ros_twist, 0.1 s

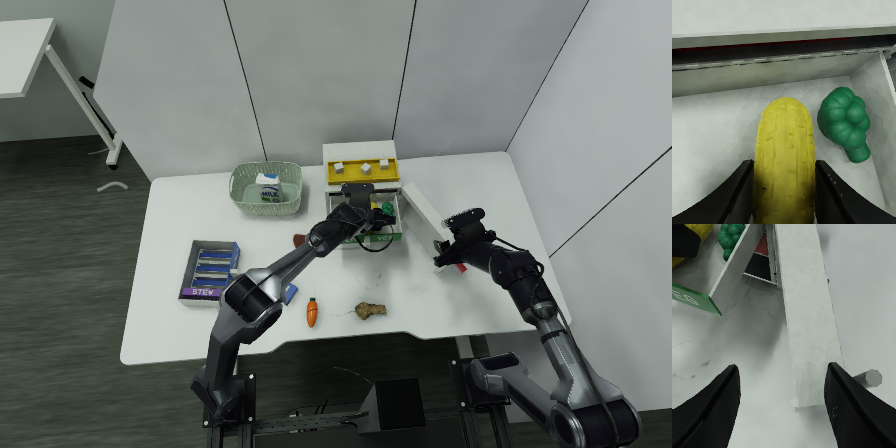R 281 -236 229, 62 24 -75, 37 -93 0, 48. L 394 -74 160, 47 -33 -82, -24 -94 23, 32. Camera -99 32 1038, 48 -1 -88, -7 -100 -2

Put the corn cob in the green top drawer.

right_twist: {linear: {x: 0.000, y: 0.000, z: 0.000}, angular: {x: 0.00, y: 0.00, z: 0.00}}
right_gripper: {position: 0.048}
left_twist: {linear: {x: 0.000, y: 0.000, z: 0.000}, angular: {x: 0.00, y: 0.00, z: 0.00}}
left_gripper: {position: 0.047}
